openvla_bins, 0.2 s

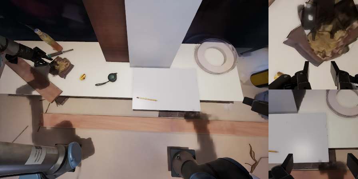R 395 35 301, 3 -25 97, 100 5 -2, 87. L -598 -197 679, 27 13 95, -28 -94 21, 39. Camera 724, -2 -22 -98

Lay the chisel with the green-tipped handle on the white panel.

128 128 128 128 128 128 254 90 106 135 128 130 122 128
